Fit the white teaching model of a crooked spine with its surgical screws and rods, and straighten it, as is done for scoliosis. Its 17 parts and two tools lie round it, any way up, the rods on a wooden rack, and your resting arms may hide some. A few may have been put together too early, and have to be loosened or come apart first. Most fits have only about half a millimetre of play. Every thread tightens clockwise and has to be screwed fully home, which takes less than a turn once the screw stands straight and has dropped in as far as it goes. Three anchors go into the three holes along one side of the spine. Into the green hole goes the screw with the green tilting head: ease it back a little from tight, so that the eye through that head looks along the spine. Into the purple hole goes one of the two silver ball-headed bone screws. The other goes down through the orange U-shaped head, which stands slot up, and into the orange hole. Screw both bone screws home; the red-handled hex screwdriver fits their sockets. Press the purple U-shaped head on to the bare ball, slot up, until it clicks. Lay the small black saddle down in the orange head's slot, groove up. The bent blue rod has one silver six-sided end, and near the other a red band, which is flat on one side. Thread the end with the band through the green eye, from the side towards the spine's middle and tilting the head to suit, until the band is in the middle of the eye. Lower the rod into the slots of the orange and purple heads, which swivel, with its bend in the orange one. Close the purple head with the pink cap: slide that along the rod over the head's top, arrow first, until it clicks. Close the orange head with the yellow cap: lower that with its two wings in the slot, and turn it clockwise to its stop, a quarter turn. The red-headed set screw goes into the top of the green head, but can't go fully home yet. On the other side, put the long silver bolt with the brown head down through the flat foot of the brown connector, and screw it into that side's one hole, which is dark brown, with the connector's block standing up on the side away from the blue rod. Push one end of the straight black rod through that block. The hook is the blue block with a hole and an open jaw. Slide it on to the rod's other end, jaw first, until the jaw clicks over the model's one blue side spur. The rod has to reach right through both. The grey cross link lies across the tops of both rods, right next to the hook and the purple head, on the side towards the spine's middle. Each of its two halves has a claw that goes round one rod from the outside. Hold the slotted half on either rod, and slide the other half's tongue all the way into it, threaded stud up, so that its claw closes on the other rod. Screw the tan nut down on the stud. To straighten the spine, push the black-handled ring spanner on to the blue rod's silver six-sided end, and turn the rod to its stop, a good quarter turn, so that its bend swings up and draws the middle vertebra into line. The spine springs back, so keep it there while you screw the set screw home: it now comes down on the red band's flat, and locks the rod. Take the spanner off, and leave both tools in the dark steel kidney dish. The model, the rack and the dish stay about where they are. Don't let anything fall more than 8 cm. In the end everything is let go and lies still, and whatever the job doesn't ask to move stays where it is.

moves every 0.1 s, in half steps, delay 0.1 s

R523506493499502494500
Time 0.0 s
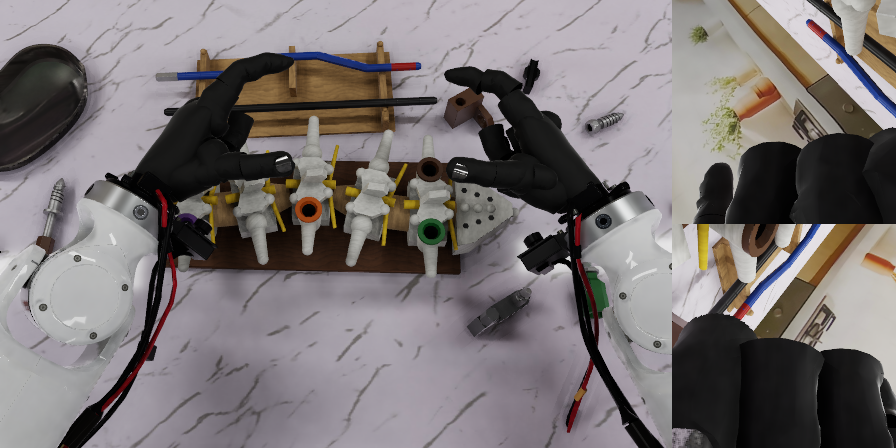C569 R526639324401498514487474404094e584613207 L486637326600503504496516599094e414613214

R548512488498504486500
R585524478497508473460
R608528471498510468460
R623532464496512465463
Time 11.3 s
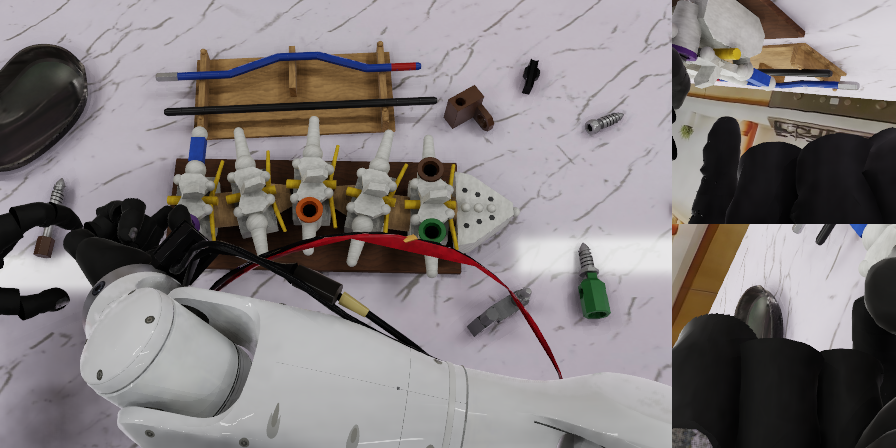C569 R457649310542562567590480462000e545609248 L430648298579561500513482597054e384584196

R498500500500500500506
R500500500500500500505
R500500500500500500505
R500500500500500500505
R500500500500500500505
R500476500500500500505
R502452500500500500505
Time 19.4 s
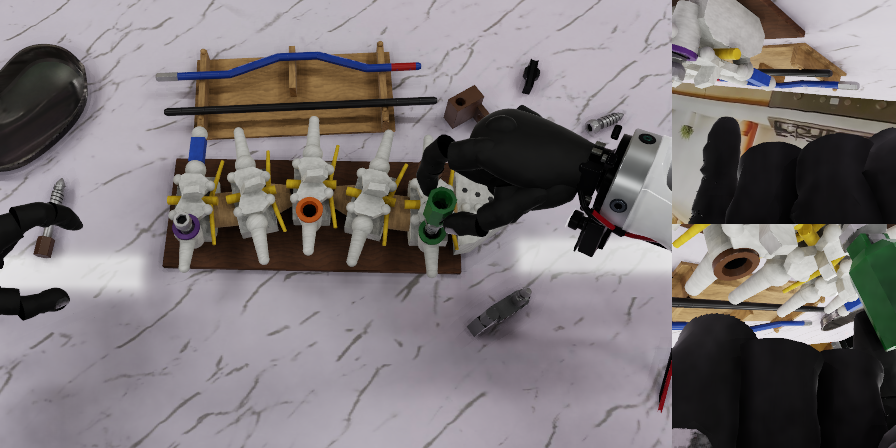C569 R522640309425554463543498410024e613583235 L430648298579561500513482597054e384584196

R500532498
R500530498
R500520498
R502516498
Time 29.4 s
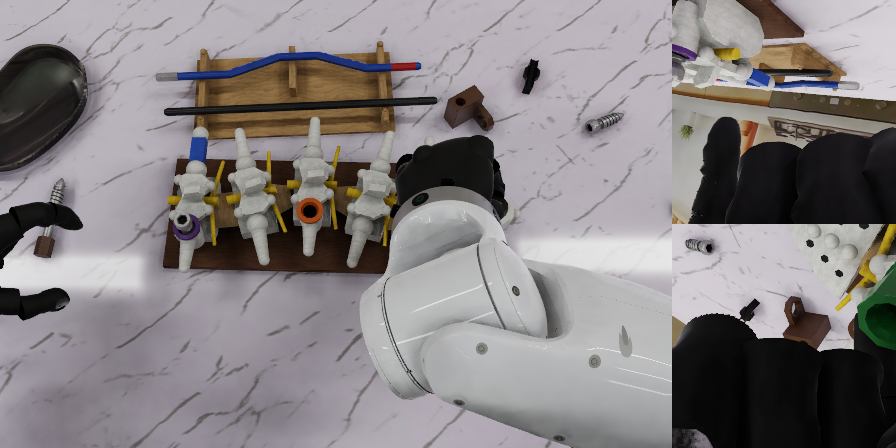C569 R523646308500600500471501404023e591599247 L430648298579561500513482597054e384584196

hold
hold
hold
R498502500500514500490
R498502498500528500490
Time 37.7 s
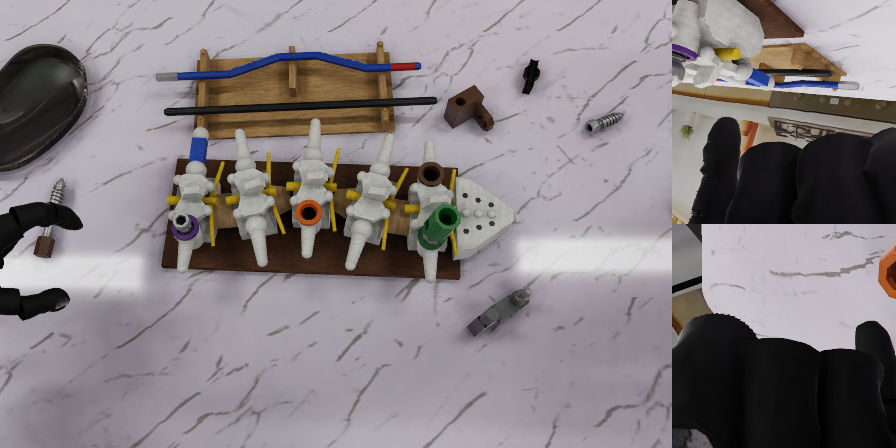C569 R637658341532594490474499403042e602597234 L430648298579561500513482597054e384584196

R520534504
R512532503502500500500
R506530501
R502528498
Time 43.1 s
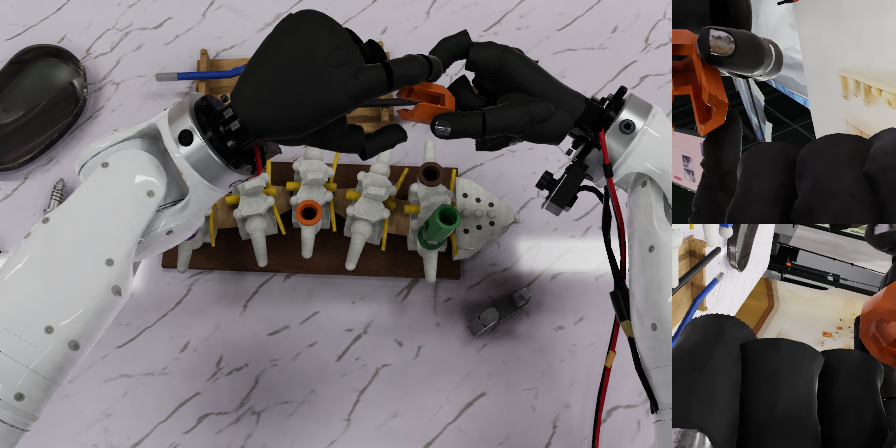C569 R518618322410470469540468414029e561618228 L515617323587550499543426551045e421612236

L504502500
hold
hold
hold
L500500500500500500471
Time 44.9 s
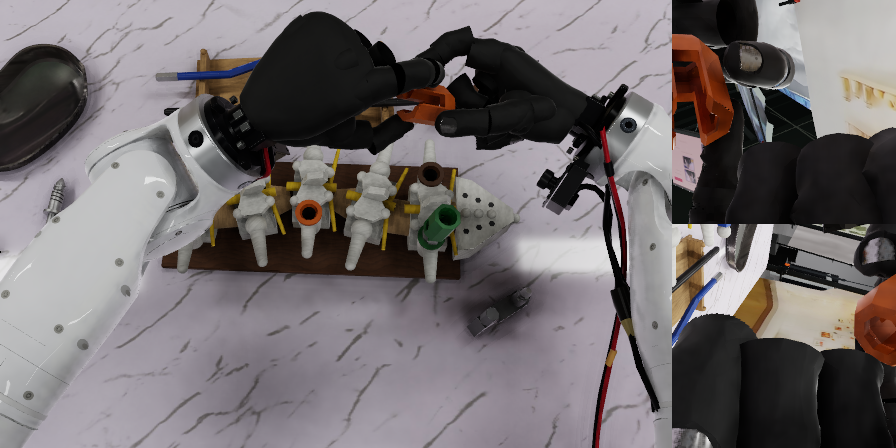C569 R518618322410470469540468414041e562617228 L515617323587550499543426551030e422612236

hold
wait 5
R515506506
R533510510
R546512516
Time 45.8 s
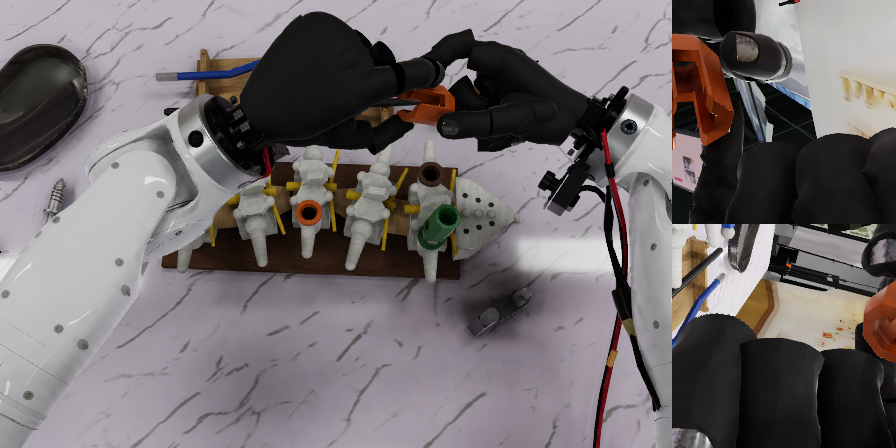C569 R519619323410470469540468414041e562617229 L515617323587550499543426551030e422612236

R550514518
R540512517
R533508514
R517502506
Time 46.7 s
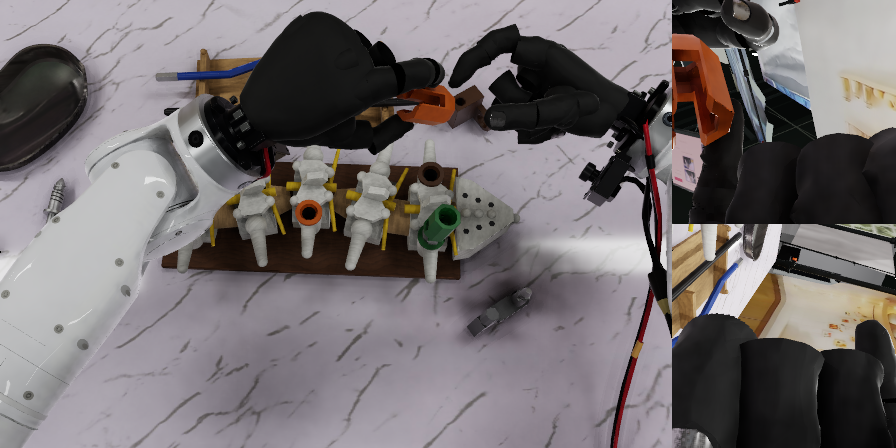C569 R529623326409472469540468414041e568615234 L515618323585552499545427552030e420612236

R550536520528492455488 L448548484488494551490
R561548525535490444488 L434560476484494567490
R573552529540490436500 L427564473485494573490
R575556529542488433500 L429564473485494575490
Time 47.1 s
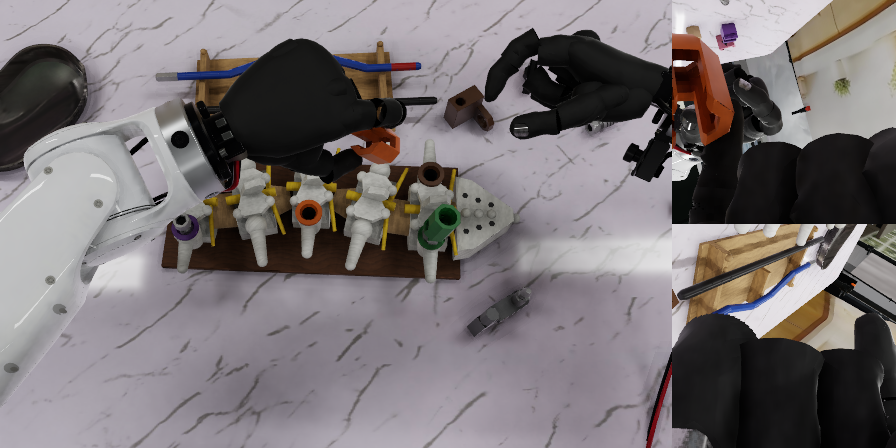C569 R540632330409512461535474410032e575610240 L504631320558581495566457561030e411609233

R575558529542488433500 L440554477484494565490
R573558529542488433500 L454542480488496553490
R571556529542486433500e535486494 L469530486492498537490
R569554528542486433500e538488484 L479522489495500526490
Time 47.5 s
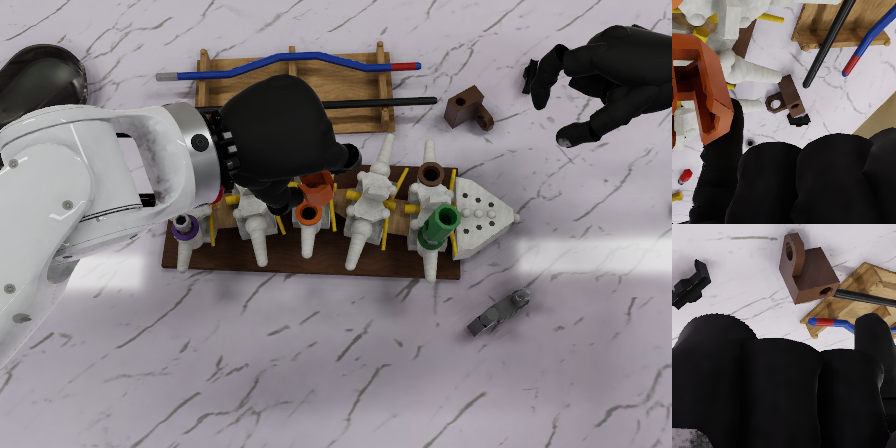C569 R558647337436570469532487406032e583606243 L490643316515598486573498568030e406606234

R568558522540486434500 L493508495499500512490
R560558517538486438500
R552548516532488447500e546486471
R543542513527490457500e553478476
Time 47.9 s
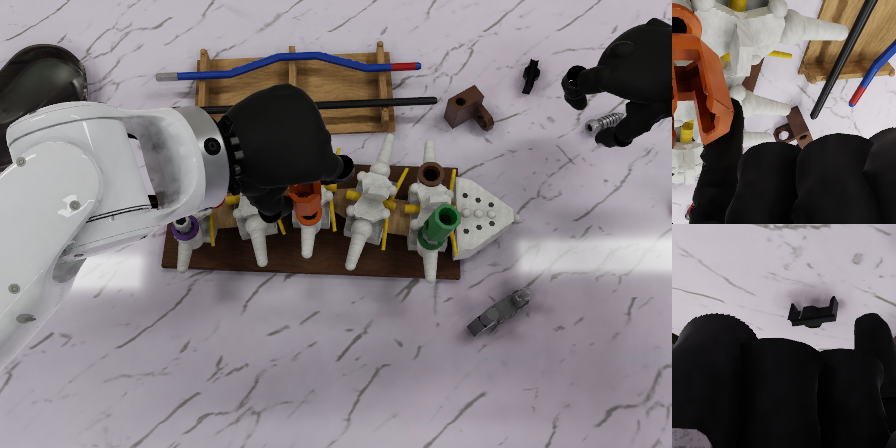C569 R571657342472595487536497407032e588605239 L489645315510598485573503568030e406605235

R532536504518492466500
R516528500511494477500
R506512501505498489500
hold
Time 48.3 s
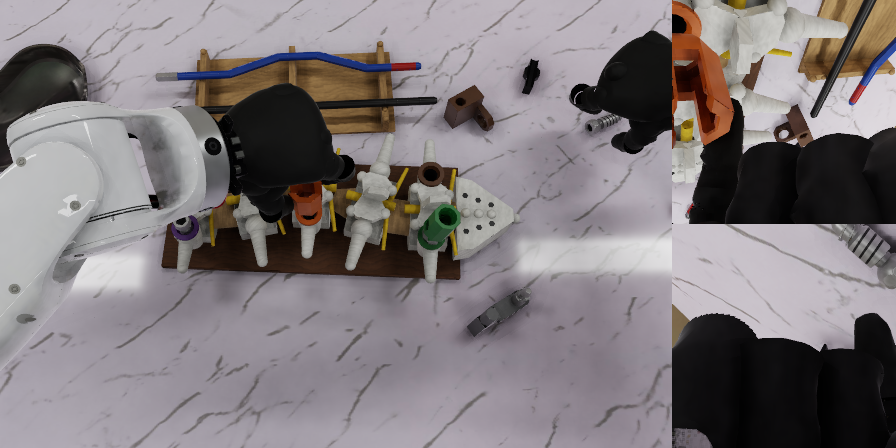C569 R577663343494600498540501408032e594602236 L489644315510598485573503568030e406605235

Re508494501
Re508494501
hold
hold
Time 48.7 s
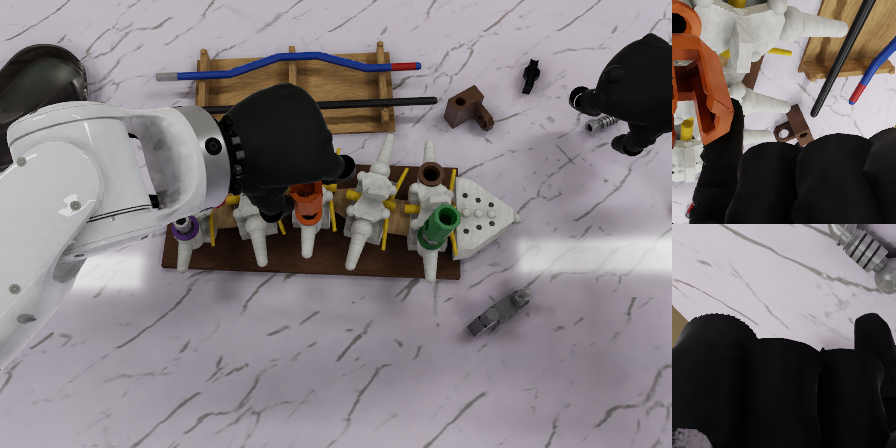C569 R577663343495600498540500408032e595602236 L490644315510598485573503568030e406605235

hold
hold
L500508500
L500516500
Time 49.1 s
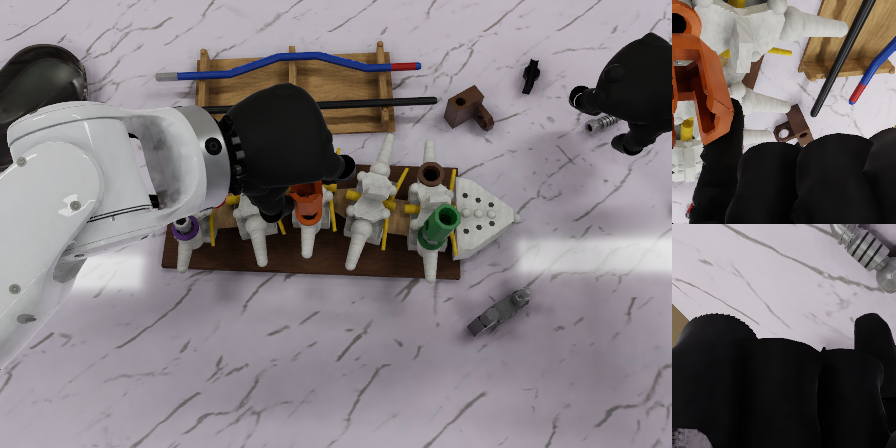C569 R577663343495600498540501408032e595602236 L490644315510598486573502568030e407605235

L498522498
L498522496
L498520498
L500518498
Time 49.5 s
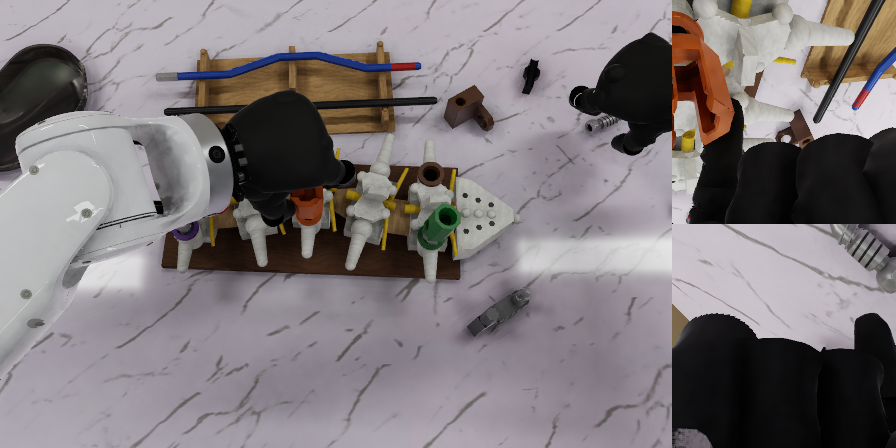C569 R577663343495600498539500408032e595602236 L490647315510599486573502568030e407606235

L498512498
L498508498
L498504500
L498504500
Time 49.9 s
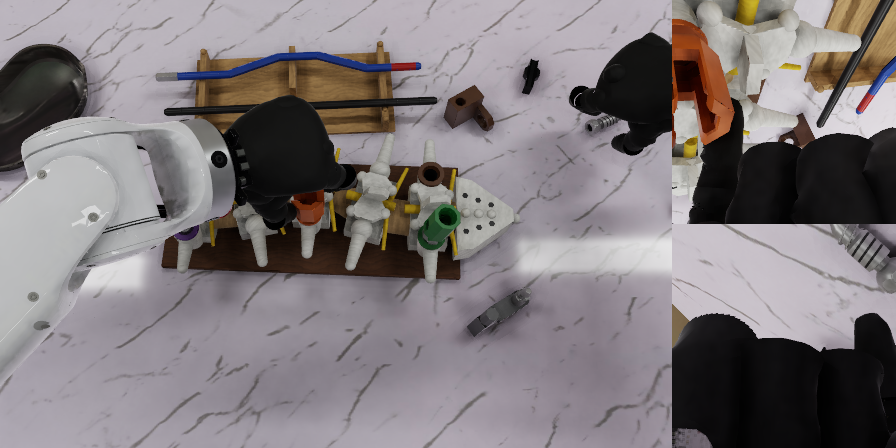C569 R577663343495600498539500408032e595602236 L490649315510598486573502568030e407606234

hold
hold
L498502500498500500519
L500502500498500500519
L500502500500500502509
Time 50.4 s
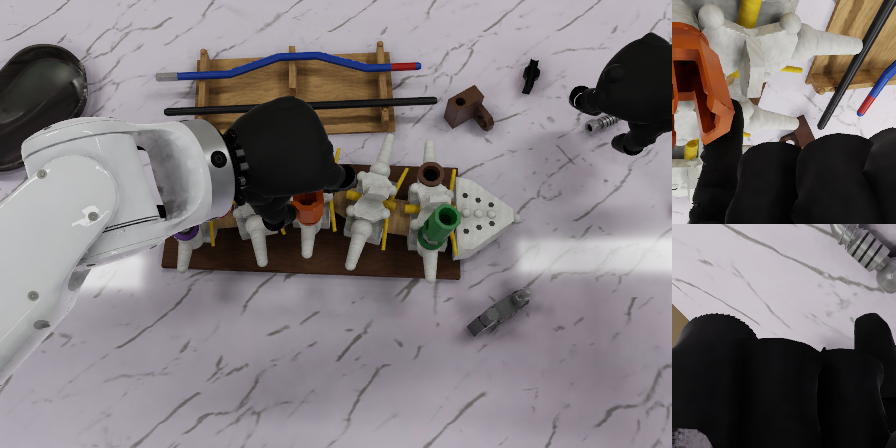C569 R577663343495600498539500408032e595602236 L490649315510598485573503568035e407606235

hold
hold
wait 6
R497510512498498502500 L500478500
R491522525494496503500 L500458500
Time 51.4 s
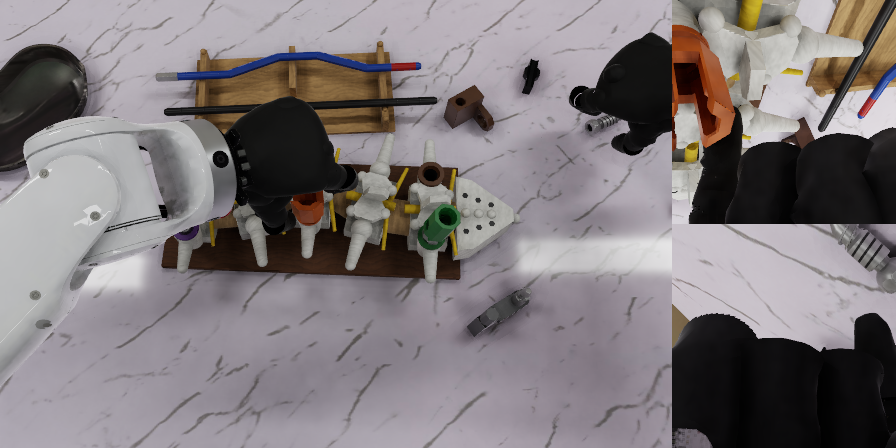C569 R577663344495600498540500408032e595602237 L490649314509598484573504568041e407606235

R490530519494496501500 L487442509489492493500
R493530509 L475442511475486487500
R498532502 L457460521460478481500
R498530500e501492512 L449478524450474476500
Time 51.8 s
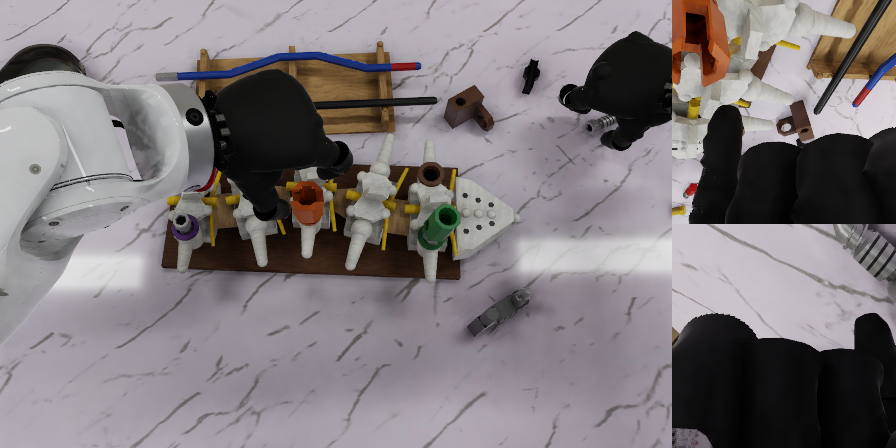C569 R576668347494600496541498409032e593601242 L488639314518594471570508571041e407605237

R498518498e505492509 L449496526452474478500
R502508496 L457502523460476481500
L468504516471482487500
L474504513481488492500
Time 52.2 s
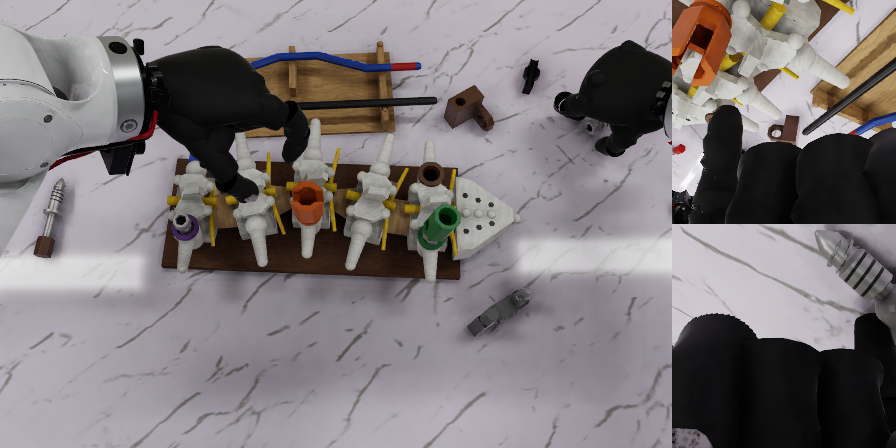C569 R575671347494600495541498409032e593600243 L480637317538576448560522577041e407603240

L485502508490494497500
L493502505
R500500500500500502475
R500500500500500502475
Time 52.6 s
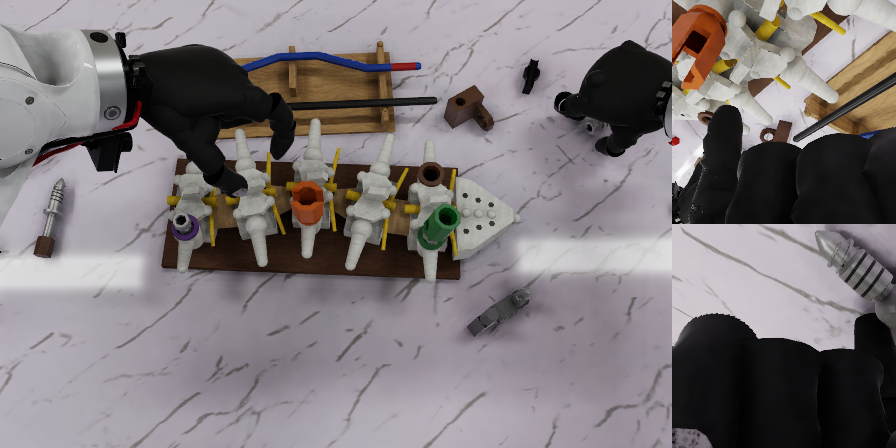C569 R575671347494600495541498409015e593600243 L478638318542572445558526577041e407603241

R500500500500500500495
R498500500500498500495
R498500500500498500495
hold
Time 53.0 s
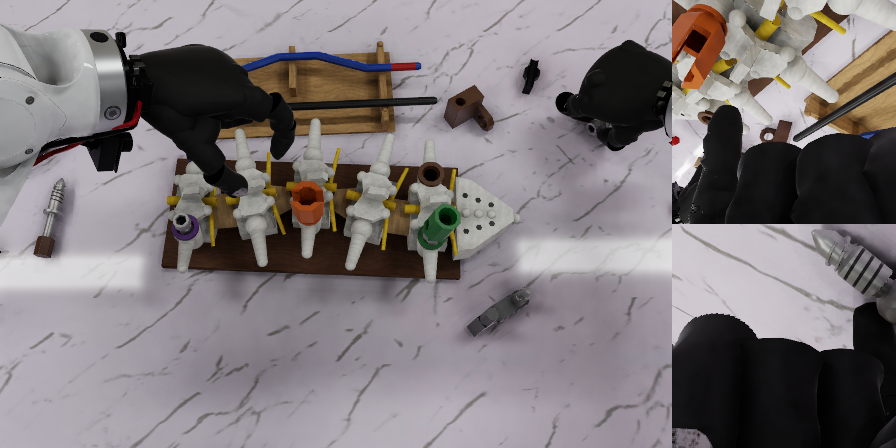C569 R575671347494600495542499409015e593600244 L478638318542572445558526577041e407603241

hold
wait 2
R500476500
R500452500
R500446502
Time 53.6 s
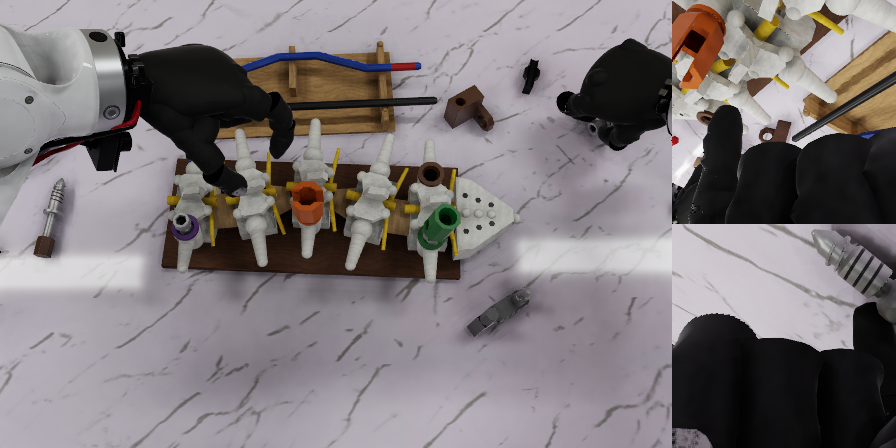C569 R575669347494600495542498409015e594599243 L478638318542572445558526578041e407603241

R500454502
R500476500
R500490500e510492499
Re508494499
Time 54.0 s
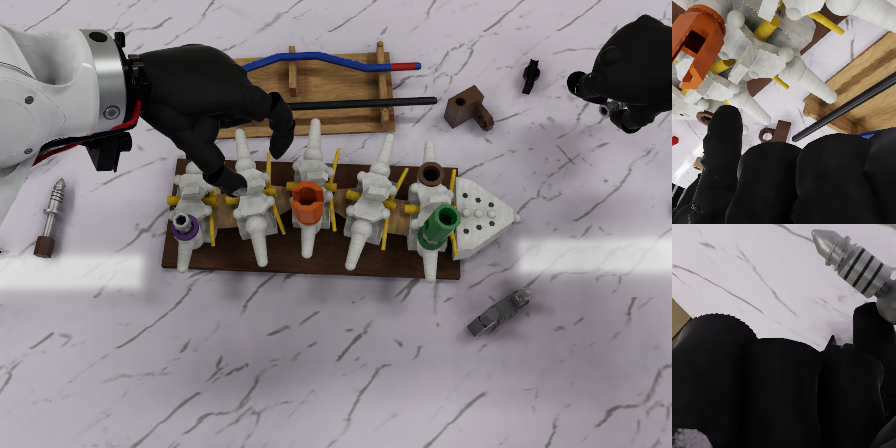C569 R575661347493600495542499409015e596599241 L478638318542572445558526578041e407603241

hold
hold
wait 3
Re519480506
Re537456512
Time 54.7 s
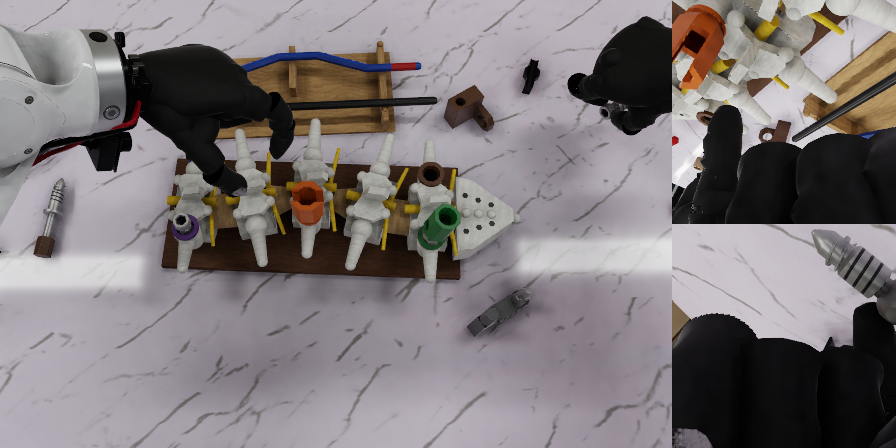C569 R575661347493600495542499409015e597597242 L478638318542572445558526578041e407603241

R506504499e544444517
R502506496e540438523
R510502499e539430525
R524496503500506498490
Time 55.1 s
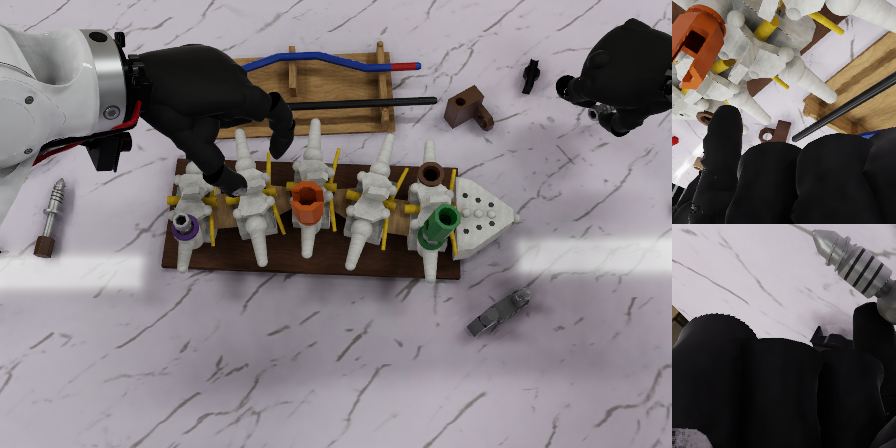C569 R572662346494600494545498411015e603589245 L478638318542572445558526578041e407603241

R524492505502508500490
R520496502502508502490
R510498499
R504502497
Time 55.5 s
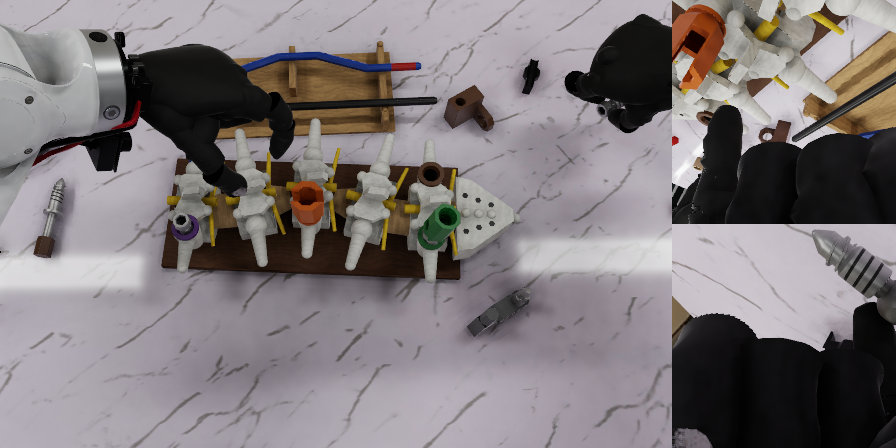C569 R575661347493600496542499409015e605586245 L478638318542572445558526578041e407603241

R503508494
R500506496
R502504498
hold
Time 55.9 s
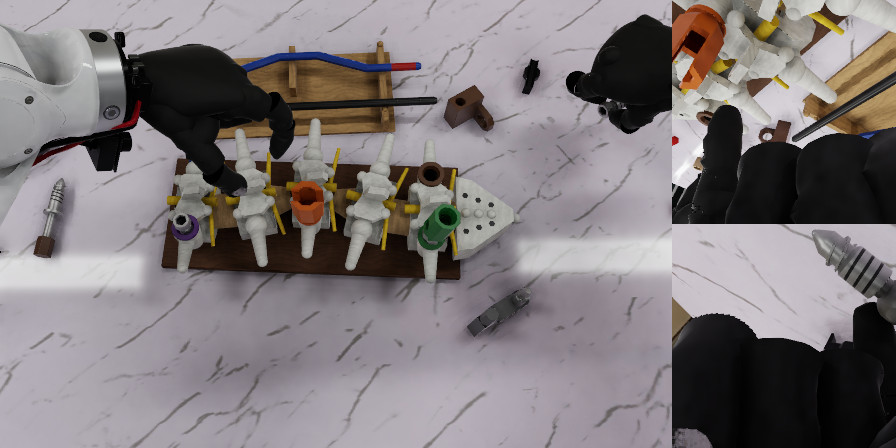C569 R575661347493600496542499409015e606585246 L478638318542572445558526578041e407603241

hold
hold
hold
R479490491499506510490
R458480483500512520490
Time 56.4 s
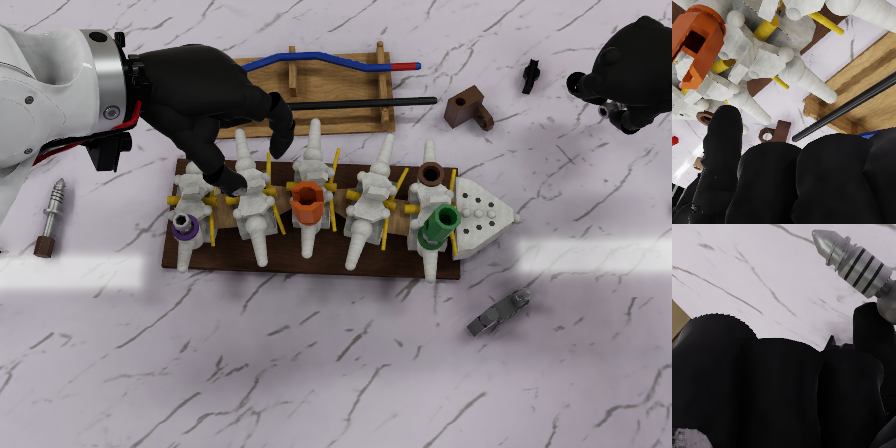C569 R575661347492600495541499409015e606585245 L478638318542572445558526578041e407603241

R429470471500518534490
R412464463501522544490
R403460456500524548490
R401460454500524548490
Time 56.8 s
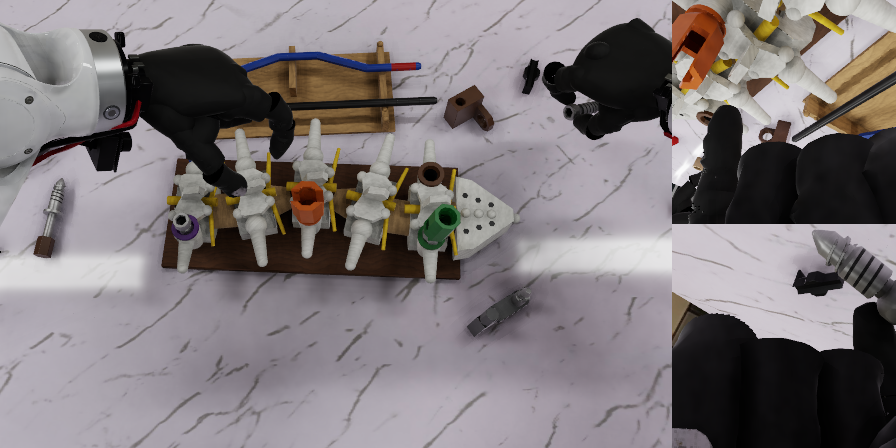C569 R558653341461592501522510403015e609587237 L478638318542572445558526578041e407603241

R399460456500524548490
R399460456500524548490
R397458455500524548490
R395458453500524550490
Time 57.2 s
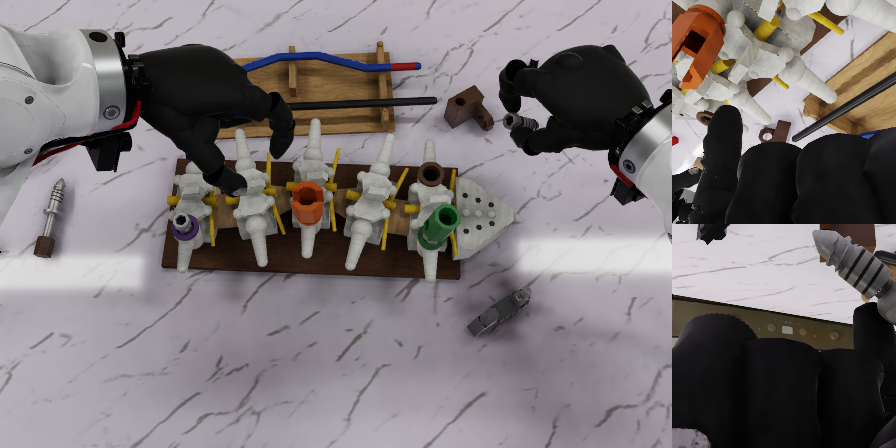C569 R539644334433573512498514401015e608592228 L478638318542572445558526578041e407603241

R397458455500526550490
R397458455500526550490
R395456455500524550490
R397458455500526550490
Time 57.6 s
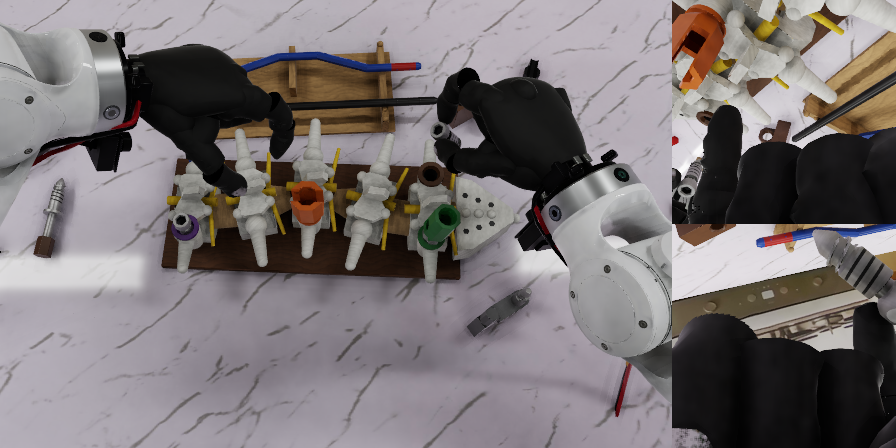C569 R521636327417549526477512403015e602600221 L478638318542572445558526578041e407603241

R399460456500526550490
R397462453500526552490
R406486459499522546490
R418510464499520540490
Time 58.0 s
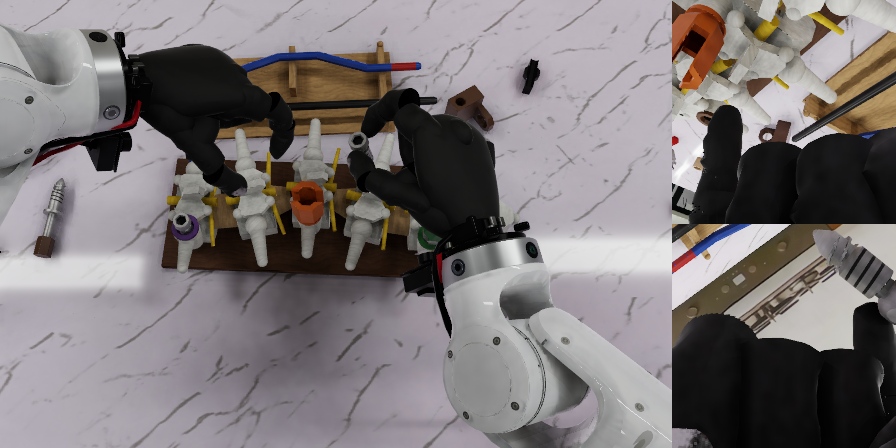C569 R502627319411518543457501410015e585612212 L478638318542572445558526578041e407603241

R445526475499514528490
R460532481498508518490
R483520492497504508490
R493508495
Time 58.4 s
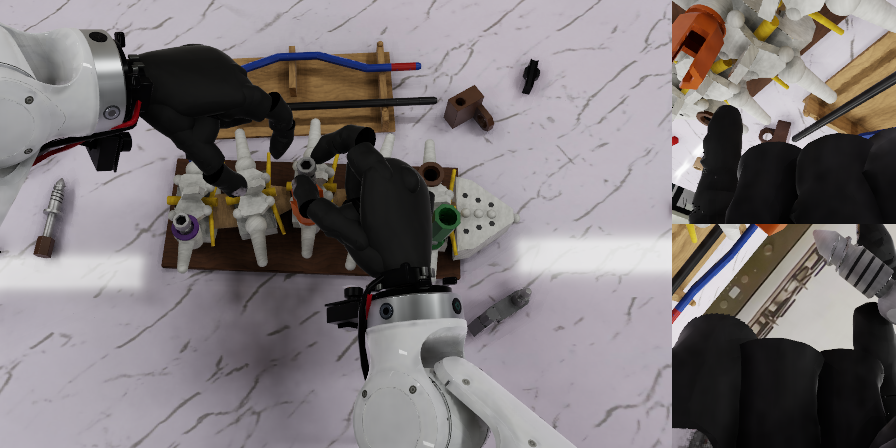C569 R491631315414502551449493414015e571617207 L478638318542572445558526578041e407603241

hold
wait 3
R500510500500500502490
R500520502500502504490
R500528502
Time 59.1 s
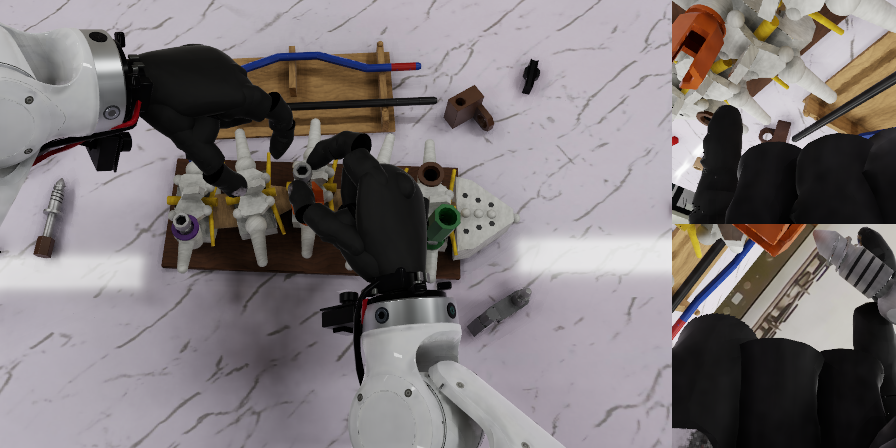C569 R491633315414501551449491414015e570618207 L478638318542572445558526578041e407603241

R500526500
R500526500
R500524502
R500524502
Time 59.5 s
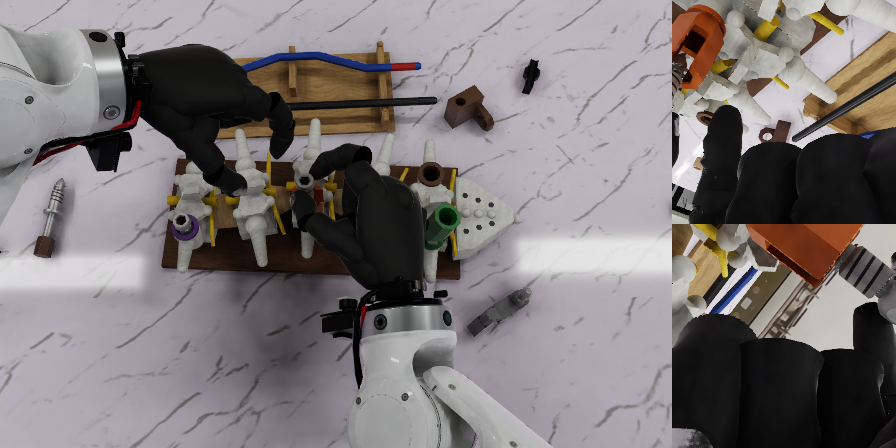C569 R491638314414501552448490415015e569618207 L478638318542572445558526578041e407603241

R500522502
R498512502
R498510500
R500510500
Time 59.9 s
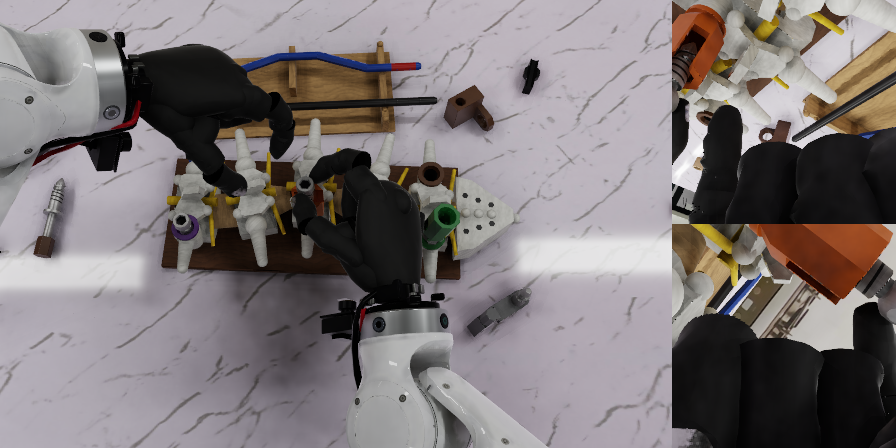C569 R491640315415500552448491415015e568618207 L478638318542572445558526578041e407603241

R500510500
R500510500
R500510500
R500510500
R500510500
R502510500
R502510500
R502510500
R502510500
R502510500
R502510500498500500520
R502510500498500500520
R502510500498500500513
R502510500
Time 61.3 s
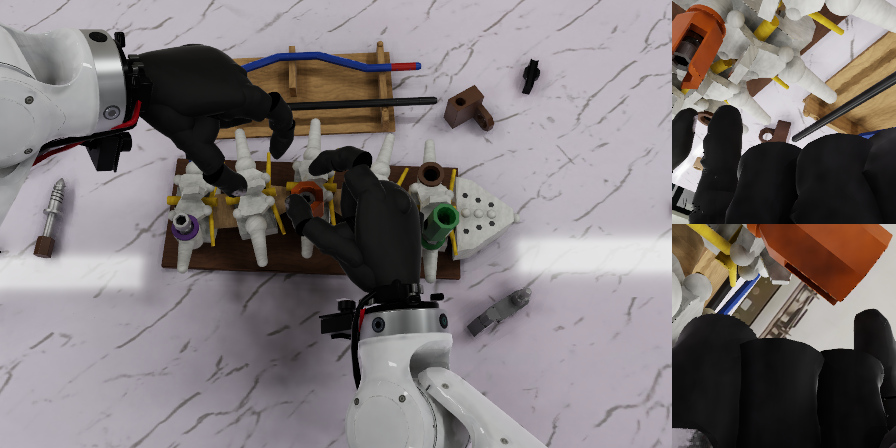C569 R491640315414499552448491415026e567618207 L478638318542572445558526578041e407603241

R502510500
R502510500
R502510500
R502510500
R502510500
R502510500
R502510500
R502510500
R502510500
R502510500
R502510500
R502510500
R502510500
R502510500
R502510500
R502510500
R502488500 L477504491505498507500
R502464500 L454508482510496513500
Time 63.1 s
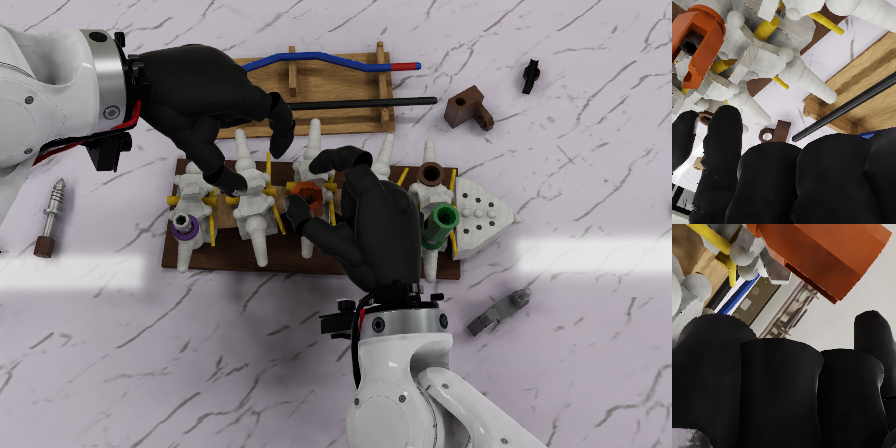C569 R491640315414500552448491415027e568618208 L477638318542573445557526578041e405602240

R502440498507492493500 L417514468517494522492
R500434496514484488500 L396516459521494527492
R503452492525466473500 L383522450523494531500
R501464488537452462500 L379524447524492533500
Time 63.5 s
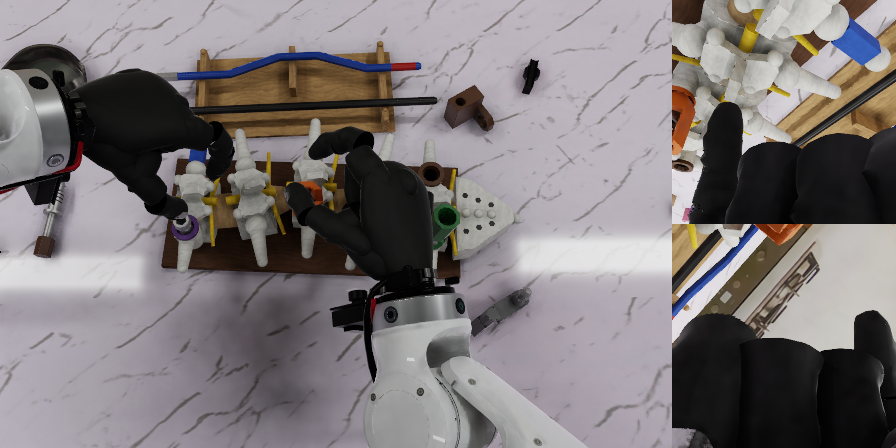C569 R491629313409505540460503408027e578615211 L457641312529587460548522585037e393596226

R509478489542446455500 L380532443524492535500
R506478487544444453500 L382536444522494535500
R507480489544444453500 L384540442520494533500
R507482489544442453500 L380542441522494533500
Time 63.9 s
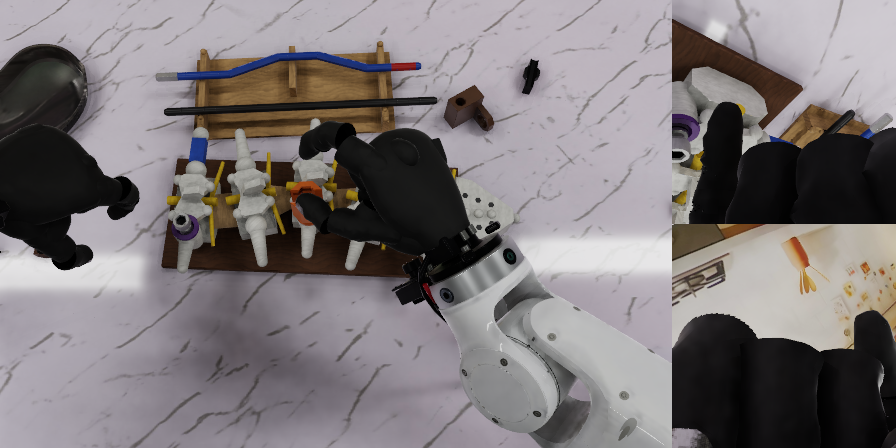C569 R492626310404526511499535406027e593607221 L435647304511597477539517591037e383585209

R509498491544442451500 L383544438520494533500
R509510493544444451500 L383544438520492533500
R509524493544444453515 L384542440520492533500
R507530493544444453515 L388544440519490530500
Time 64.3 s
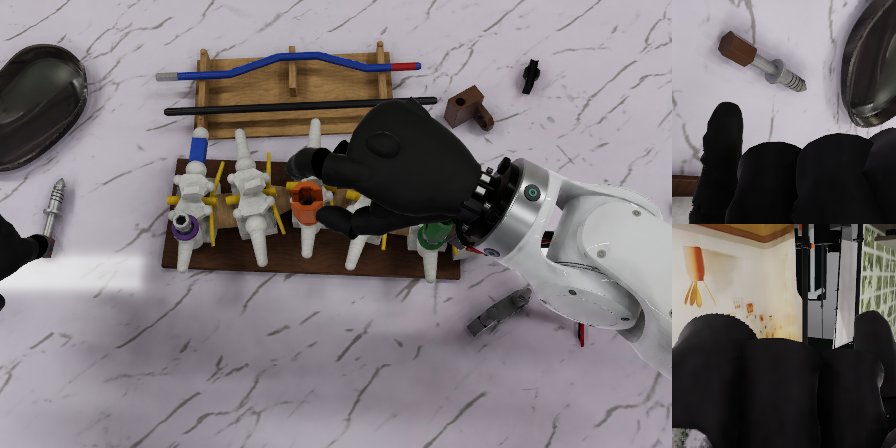C569 R493627307420559486551553432031e600598235 L411654295488599496532508595037e379573194

R507532493542444453508 L401538450515490526500
R505528493542444453500 L416534458512492520500
R505528493544444453500 L439522473510496515500
R501528488544442455500 L454518478507496511500
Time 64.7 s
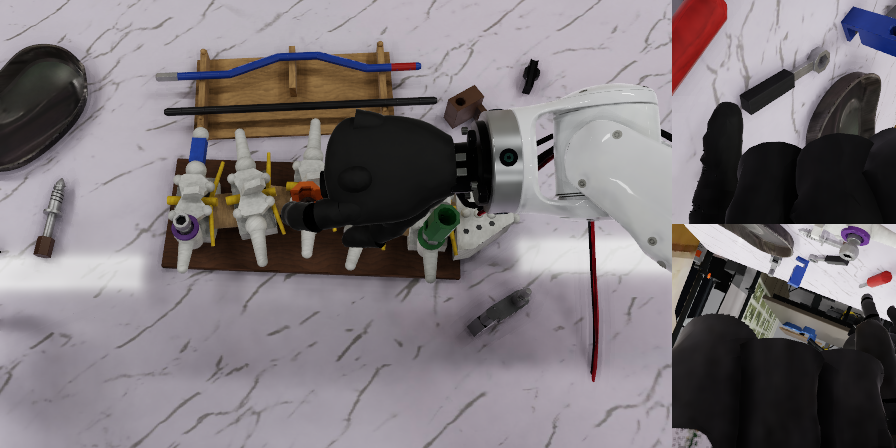C569 R495634304453587483588542477041e598591249 L393660287471595507526501597037e383571184

R502528486540444454500 L479508487503498504500
R502528486539446456500 L495506493
R501524488535454462500e474440563
R499518488526460467500e475442555
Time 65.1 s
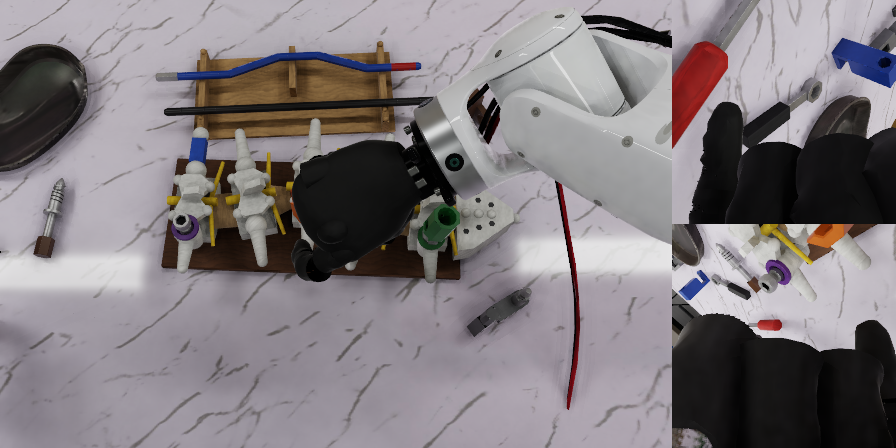C569 R496641301487599499597513522041e593583261 L389662285467594509525500597037e384571182

R503516492521470474500
R501510494514480484500
R503506494507490493500
Re497484510
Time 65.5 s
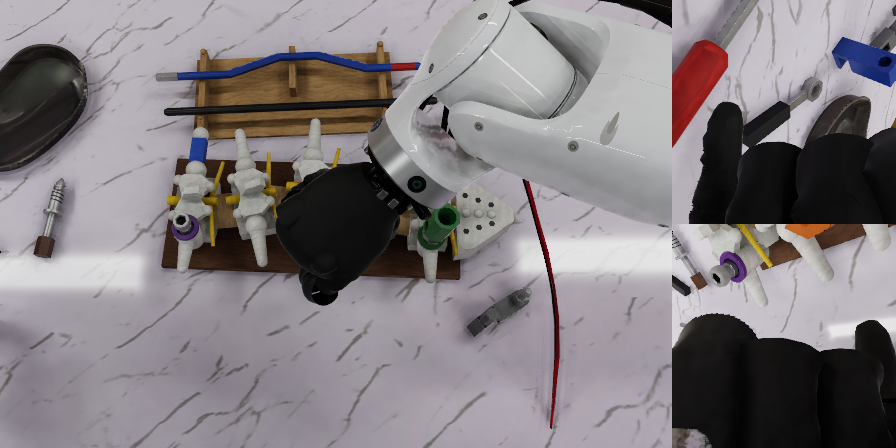C569 R496644300502599511592494539041e589576268 L389662285467594509525500597037e384571182

Re499486508
R504502502
hold
hold
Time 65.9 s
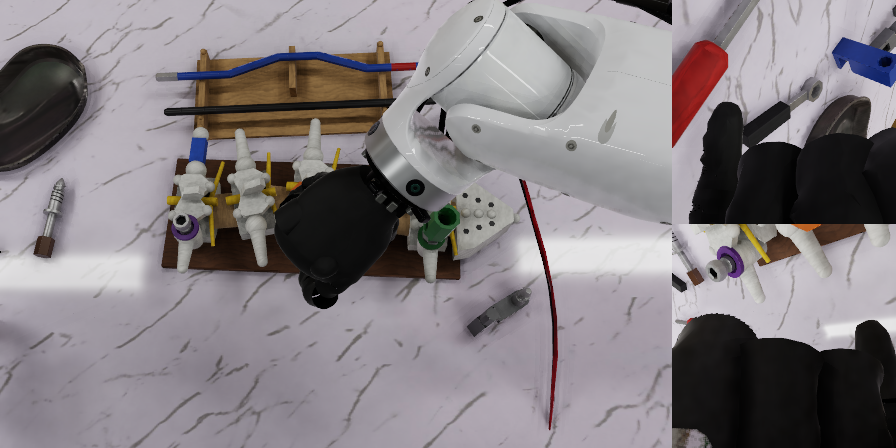C569 R496644300502599512591494540041e589574269 L389662285467594509525500597037e384571182

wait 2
L509508511498498500500
L517518524
L523522531498498500500
L521524531
